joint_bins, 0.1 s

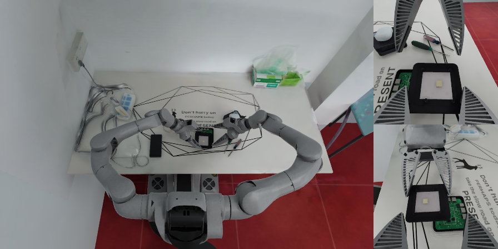R joints 40 -66 -153 -100 58 2 47, 478 -179 113, 8 65 -76, 99 -12 0, 118. L joints 15 43 84 -103 -44 35 -42, 469 -95 82, -3 -67 -75, -100 5 -1, 104. Camera -146 19 1355, 49 -2 -87, 0 -100 3

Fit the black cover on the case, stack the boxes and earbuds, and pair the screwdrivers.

128 128 128 127 126 130 129 255 128 128 128 127 128 128 129 197
